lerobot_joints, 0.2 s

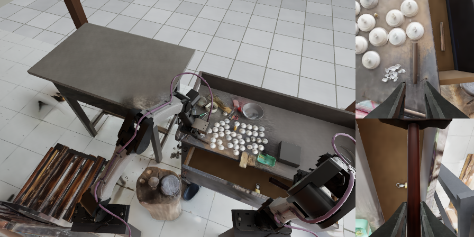R joints -54 82 40 -53 -2 53, 111 -457 50, -3 8 -100, -95 29 5, 16. L joints -37 148 126 -62 29 77, 365 -69 37, -21 -45 -87, -90 43 -1, 23. Camera -122 1 881, 57 3 -82, 4 -100 0
{"right_j1.pos": -54.0, "right_j2.pos": 81.6, "right_j3.pos": 39.7, "right_j4.pos": -52.9, "right_j5.pos": -1.5, "right_j6.pos": 52.9, "right_grip.pos": 18, "left_j1.pos": -37.1, "left_j2.pos": 147.7, "left_j3.pos": 126.5, "left_j4.pos": -61.7, "left_j5.pos": 28.9, "left_j6.pos": 76.7, "left_grip.pos": 25}

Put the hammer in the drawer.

{"right_j1.pos": -53.8, "right_j2.pos": 80.3, "right_j3.pos": 40.7, "right_j4.pos": -50.5, "right_j5.pos": -0.4, "right_j6.pos": 53.6, "right_grip.pos": 0, "left_j1.pos": -37.1, "left_j2.pos": 147.7, "left_j3.pos": 126.9, "left_j4.pos": -62.0, "left_j5.pos": 28.8, "left_j6.pos": 76.3, "left_grip.pos": 24}
